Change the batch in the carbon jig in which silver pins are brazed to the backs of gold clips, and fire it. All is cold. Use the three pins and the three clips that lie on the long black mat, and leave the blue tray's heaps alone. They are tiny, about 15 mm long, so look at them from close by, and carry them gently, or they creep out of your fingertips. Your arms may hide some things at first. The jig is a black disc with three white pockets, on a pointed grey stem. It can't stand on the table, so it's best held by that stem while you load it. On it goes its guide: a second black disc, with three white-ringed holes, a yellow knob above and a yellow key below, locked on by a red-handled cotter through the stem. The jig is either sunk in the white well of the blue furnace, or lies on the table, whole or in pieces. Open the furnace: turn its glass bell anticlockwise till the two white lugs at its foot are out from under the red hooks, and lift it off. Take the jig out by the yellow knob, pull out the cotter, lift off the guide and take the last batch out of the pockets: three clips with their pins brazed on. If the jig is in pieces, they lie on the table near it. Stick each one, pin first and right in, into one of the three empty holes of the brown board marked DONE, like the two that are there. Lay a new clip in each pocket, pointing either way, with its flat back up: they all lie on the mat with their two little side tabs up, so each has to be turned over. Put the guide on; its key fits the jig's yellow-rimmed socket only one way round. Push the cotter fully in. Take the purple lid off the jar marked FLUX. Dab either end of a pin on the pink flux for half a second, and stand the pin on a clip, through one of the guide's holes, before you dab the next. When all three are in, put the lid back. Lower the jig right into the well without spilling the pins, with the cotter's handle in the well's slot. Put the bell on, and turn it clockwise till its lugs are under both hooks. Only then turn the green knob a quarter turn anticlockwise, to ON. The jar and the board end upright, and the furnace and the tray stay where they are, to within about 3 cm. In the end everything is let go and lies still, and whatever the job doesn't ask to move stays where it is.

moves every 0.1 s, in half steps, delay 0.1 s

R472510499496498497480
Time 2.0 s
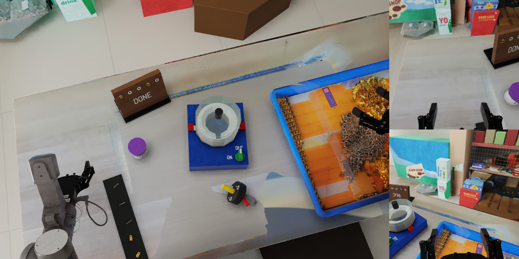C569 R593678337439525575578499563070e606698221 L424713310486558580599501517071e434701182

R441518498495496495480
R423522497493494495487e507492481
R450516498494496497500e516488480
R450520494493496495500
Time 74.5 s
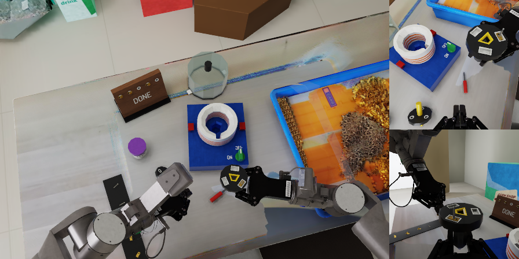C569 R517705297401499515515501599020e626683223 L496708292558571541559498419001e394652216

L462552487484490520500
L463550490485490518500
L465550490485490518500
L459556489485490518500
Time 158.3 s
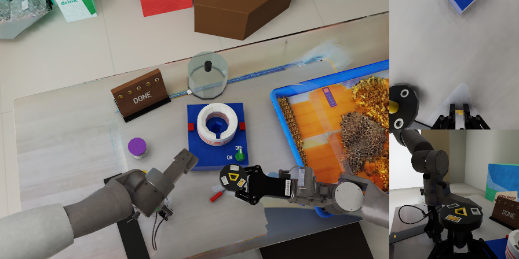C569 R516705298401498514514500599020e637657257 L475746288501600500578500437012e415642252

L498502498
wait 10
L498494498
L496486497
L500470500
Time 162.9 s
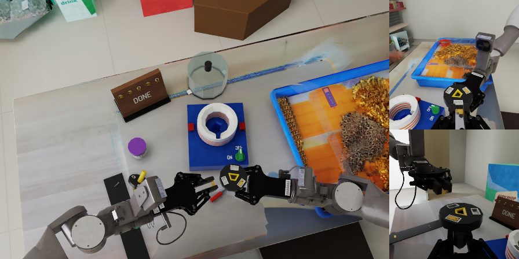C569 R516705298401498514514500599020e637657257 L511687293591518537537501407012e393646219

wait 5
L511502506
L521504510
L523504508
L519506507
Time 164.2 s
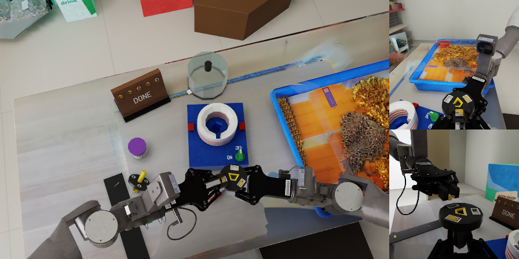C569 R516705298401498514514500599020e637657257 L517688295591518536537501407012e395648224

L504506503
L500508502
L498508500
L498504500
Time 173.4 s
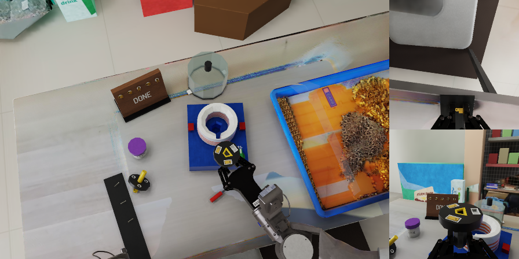C569 R515709315442498581581500558020e626682244 L467745249500600502408500461012e396639228

hold
L498494502
L498486500
L501480516
L506480534
L506484546497486495500
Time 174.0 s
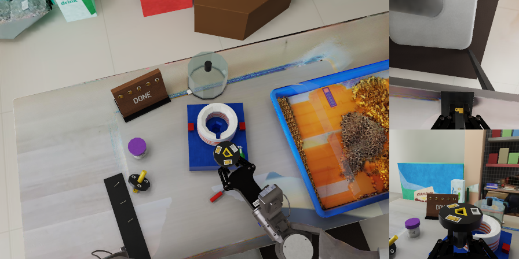C569 R515709315442498581581500558020e626682244 L467743249500600501408500461012e396638228

L507486544492474488500
L505490541491470484500
L502494535491468484500
L501496529489466484500
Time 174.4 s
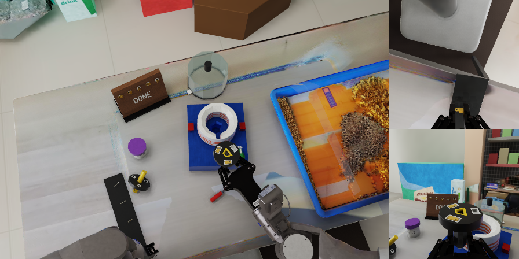C569 R515709315442498581581500558020e626682244 L468740257509600495416505446012e396637227

L502496525489466484500
L502496525489468484500
L502498523489468484500
L502498523489466484500
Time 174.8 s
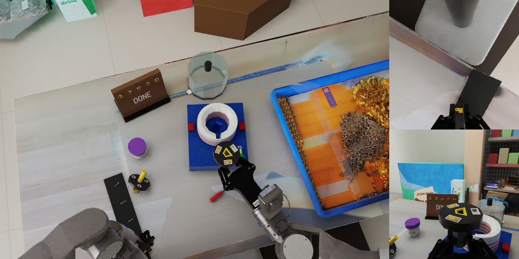C569 R515709315442498581581500558020e626682244 L470739261522597490432508427012e394639224

L503498521489466484500
L503498521489468484500
L503500521489468482500
L503500521491466482500
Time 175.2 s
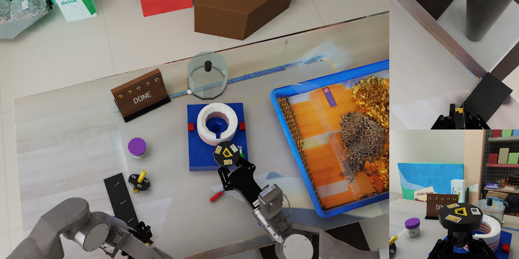C569 R515709315442498581581500558020e626682244 L471739265537592489451508413012e393641220

L501498520493466483500
L501498520493466481500
L501498520493466481500
L503500519495466481500
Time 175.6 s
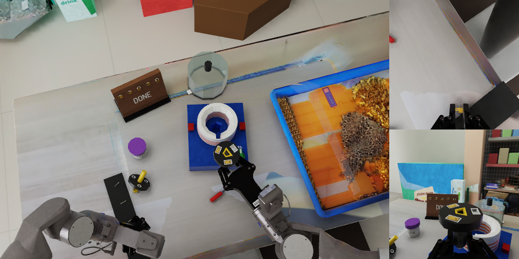C569 R515709315442498581581500558020e626682244 L472738269549587493472509404012e392643216

L503498519495468481500
L503498519497468481500
L503498521499466482500
L503500517499468480500
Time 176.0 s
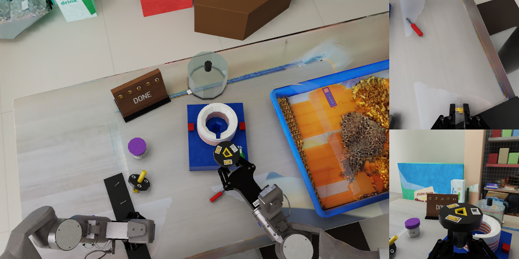C569 R515709315442498581581500558020e626682244 L473738274563578506500508400012e391645210

L503498517499468480500
L501500518501466480500
L503498519503468480500
L506498513503468480500
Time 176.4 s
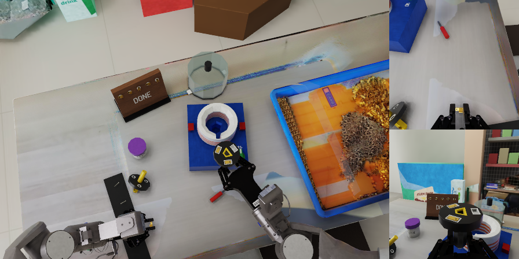C569 R515709315442498581581500558020e626682244 L473737278570568523525508403012e390647204

L506498515505468481500
L506500513505468481500
L506502513505468481500
L506502511505468481500
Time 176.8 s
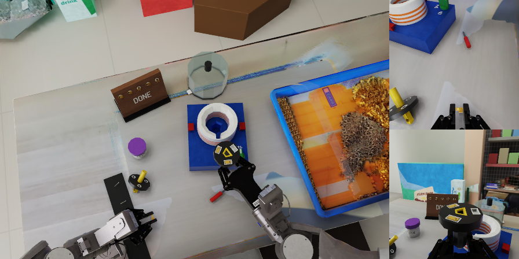C569 R515709315442498581581500558020e626682244 L474736282571558541545508411012e390649200

L506504511503468480500
L506506511505470481500
L508508512505470481500e509536495
L505520507505474483500e511540498
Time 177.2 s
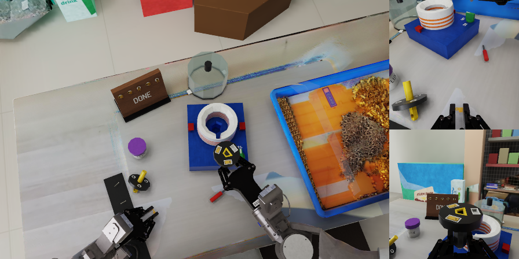C569 R515709315442498581581500558020e626682244 L474736287565544562567504426012e391653199

L506522503506482487500
L504524501506488491500
L502520500503488492500
L502516500503492494500
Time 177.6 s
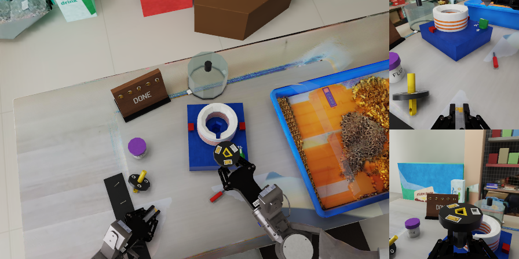C569 R515709315442498581581500558020e626682244 L475739288560535572577501436012e393660200

L502514498
L500516500
L500518500
L502512500500500500514
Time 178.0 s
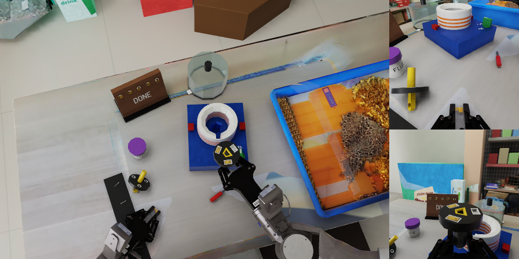C569 R515709315442498581581500558020e626682244 L475742288559533574578500438012e394663200

L500504500498500500509
L500500500500500500505
hold
hold
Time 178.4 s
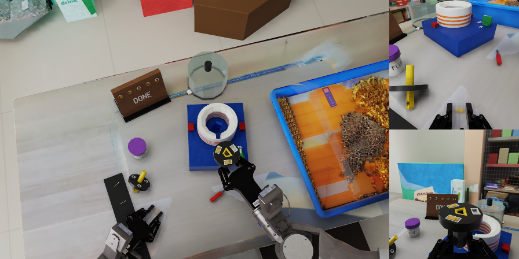C569 R515709315442498581581500558020e626682244 L475743288559533574578500438021e395663201

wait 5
L500498500486500510500
L500494500474500520500
L502490500472500524500
L502490500472500522500
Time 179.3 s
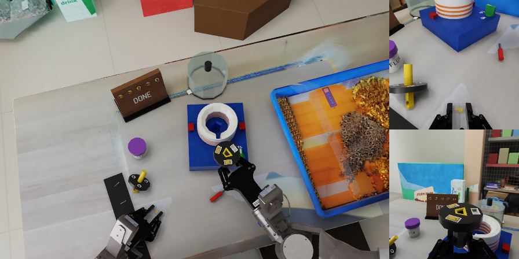C569 R515709315442498581581500558020e626682244 L475744288555547569578500438021e393660201

L501490504472500522500
L501490506474502522500
L503490507474502522500
L505490507474502522500
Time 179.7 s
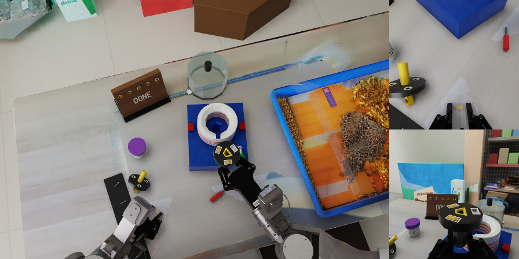C569 R515709315442498581581500558020e626682244 L474744287545570556579499438021e393656204

L507490507476502522500
L507490507474502522500
L507490507474502522500
L504488513476502522500e525520565
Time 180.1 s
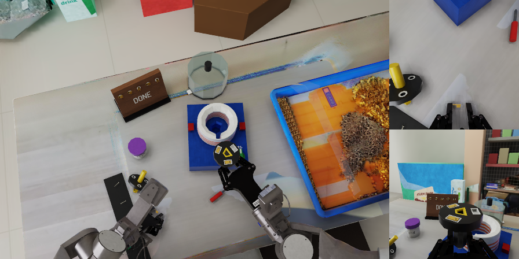C569 R515709315442498581581500558020e626682244 L474744286532586539578499438021e395657215

L504490513476502522500e531518568
L506492511474500522500
L505492509474502524500
L504492513474502522500
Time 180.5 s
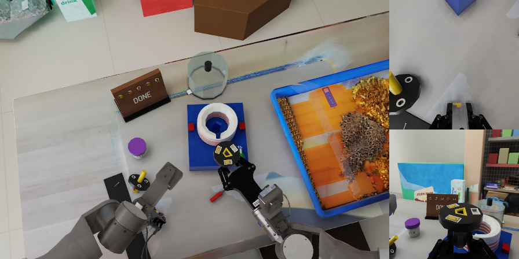C569 R515709315442498581581500558020e626682244 L474744286518596522578499438021e400660227

L504494513474502522500e551452596
L500494512474502524500e558430601
L491494515487502518500
L493494515501500506500
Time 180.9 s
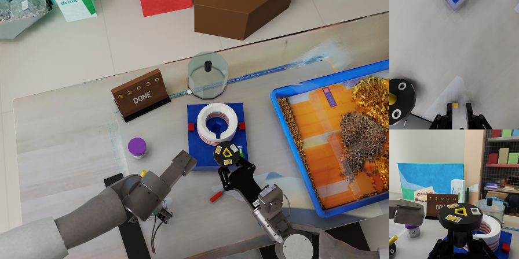C569 R515709315442498581581500558020e626682244 L476743286502600500578498437021e410653246

hold
hold
hold
hold
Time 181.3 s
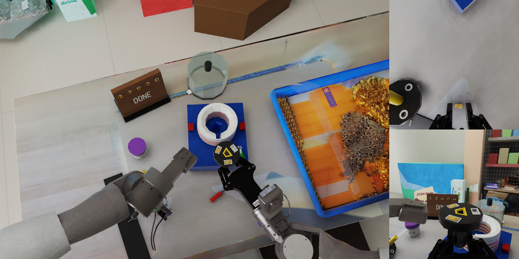C569 R515709315442498581581500558020e626682244 L475743288501600501578500438021e412651247

L498506500
L498512500
L500512498498498500500e508478513
L500510500e511466518
L495508505
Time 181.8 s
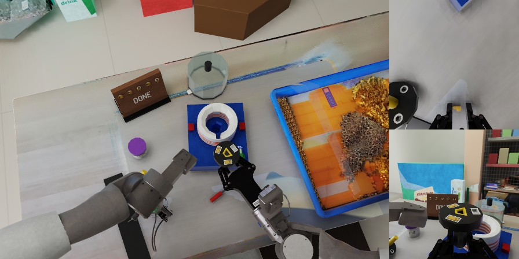C569 R515709315442498581581500558020e626682244 L475745287502600500579499438021e412650248

L495506503
hold
L500504500500500502494e511468516
L500506500500500502494e513462518
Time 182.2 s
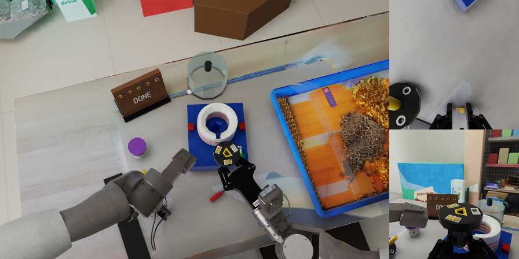C569 R515709315442498581581500558020e626682244 L475745288501600500579500438019e413647249

L496504501500500502490
L494502501500500500492
L496502501500500500493
L496502499500500502495
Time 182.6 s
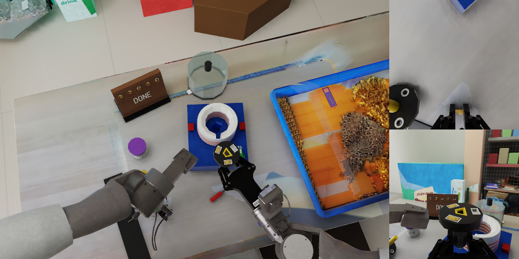C569 R515709315442498581581500558020e626682244 L475746288501600500578500438012e414643251

L498502498500500502495
L498502498500500500504
hold
hold
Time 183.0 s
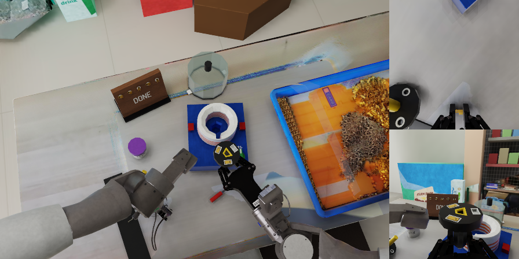C569 R515709315442498581581500558020e626682244 L475746288500600501579500438012e414643251

hold
hold
L498494498
L498486500
L502470500e503460507
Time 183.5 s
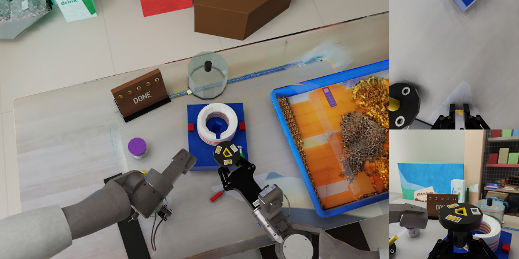C569 R515709315442498581581500558020e626682244 L475746287501600501579500438012e414643251

L503456505e501446504
L514442515514504490500
L523438518524506480500
L532438516527508474500
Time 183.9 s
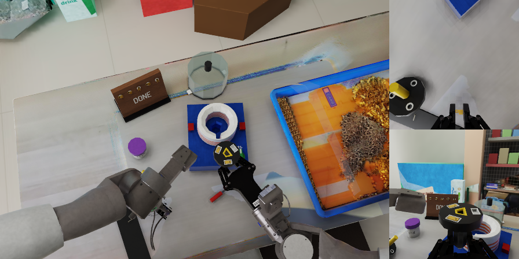C569 R515709315442498581581500558020e626682244 L476737289505600506578500437012e412636249

L536442516529508474500e459484453
L536444516529508474500e461488453
L532446514529508474500
L534446514527508472500
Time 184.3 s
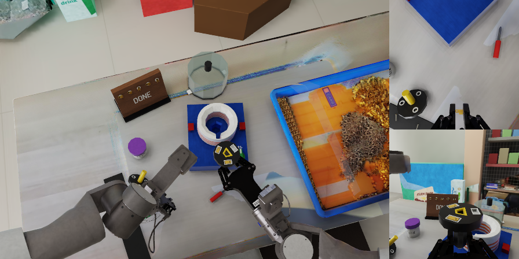C569 R515709315442498581581500558020e626682244 L483726293524594525574500432012e403634239

L534448512525508472500
L534446516527506474500
L534446516527506474500
L536446514525508472500
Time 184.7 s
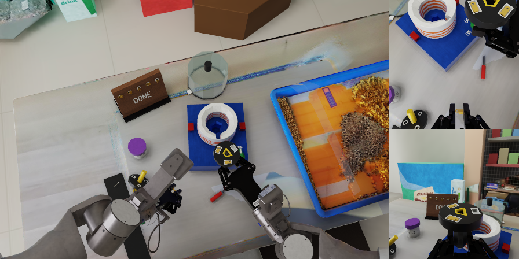C569 R515709315442498581581500558020e626682244 L490715296542581541570500428012e397636230

L534446514525506472500
L534446516525506472500e486526463
L536446514523508471500e489528470
L536446516523506469500
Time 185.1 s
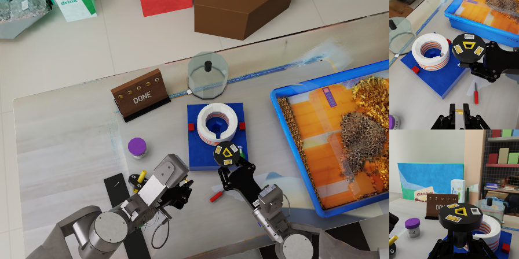C569 R515709315442498581581500558020e626682244 L497704300559561552566500424012e394639222

L535446518523506469500
L535450518523506471500
L535452522523506471500
L531476519516506478500
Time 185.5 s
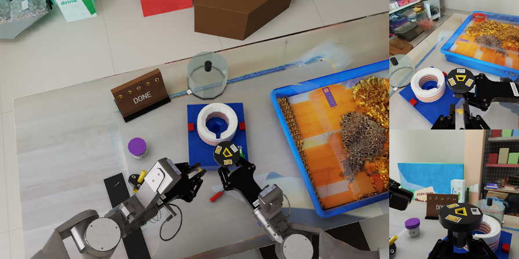C569 R515709315442498581581500558020e626682244 L505692303573537558562500421012e394644220

L524496516510504488500
L518502513508504491500
L516502511505504493500
L512502510503502494500
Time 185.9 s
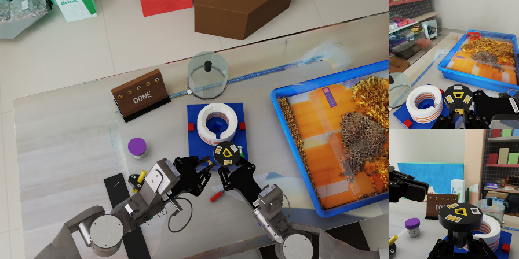C569 R515709315442498581581500558020e626682244 L510690306578525557559501419012e395647224

L513500508503502494500
L515500509505502495500
L514500511505502495500
L507500507
